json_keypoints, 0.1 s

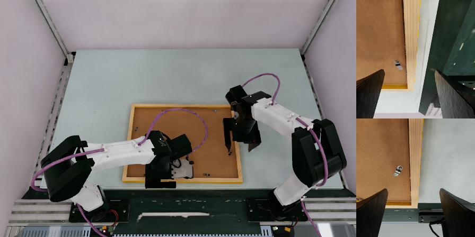R 217 -194 59, 1 1 -100, 0 -100 -1, 72. L 113 125 47, -1 2 -100, -100 -2 1, 70. Camera -175 19 946, 50 1 -86, 0 -100 -1
{"right": {"points": [215.8, -194.8, 179.0, 216.8, -147.8, 59.4, 217.0, -239.5, 58.6]}, "left": {"points": [114.6, 122.5, 166.6, 68.0, 124.0, 47.2, 157.9, 125.6, 46.1]}}

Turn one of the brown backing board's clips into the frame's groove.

{"right": {"points": [214.4, -191.9, 162.9, 214.5, -146.7, 42.7, 214.6, -238.4, 43.2]}, "left": {"points": [115.3, 134.4, 161.7, 69.3, 135.3, 41.9, 159.9, 135.5, 41.4]}}
